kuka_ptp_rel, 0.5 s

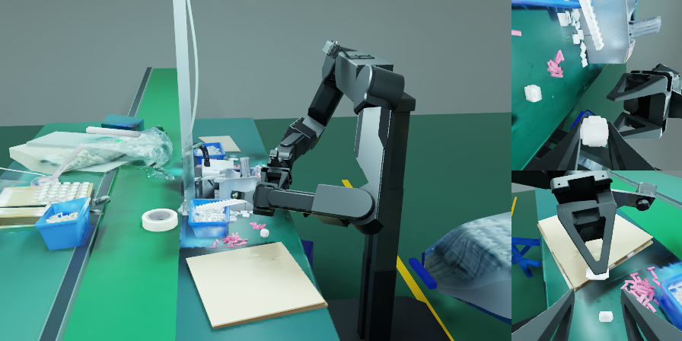R joints -15 31 60 -110 -29 7 23, 288 33 154, 35 84 -40, 92 -39 -1, 48. L joints 17 -38 -44 97 104 2 -62, 307 77 147, -15 -89 -44, -18 -41 89, 27. Camera 527 1781 877, -10 -93 -34, -99 11 0

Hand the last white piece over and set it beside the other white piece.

R: PTP_REL {A1 -1.07, A2 -3.56, A3 0.81, A4 3.03, A5 1.06, A6 -0.25, A7 0.55}
R: GRIP(48.8)
L: PTP_REL {A1 -0.06, A2 0.05, A3 0.07, A4 -0.21, A5 -0.09, A6 -0.36, A7 0.08}
L: GRIP(14.3)
